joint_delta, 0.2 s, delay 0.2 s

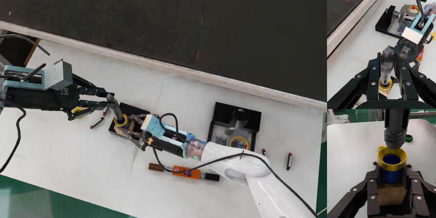R joints 68 -74 -74 44 -32 -42 -23, 455 179 122, 23 91 -35, 97 -23 2, 35. L joints -114 27 98 -52 31 79 0, 458 193 305, 30 -76 -58, -93 -37 1, 20. Camera 232 5 931, 34 7 -94, 20 -98 0

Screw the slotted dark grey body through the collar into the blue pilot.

R500500500500500500500465 L511496500490496488508480
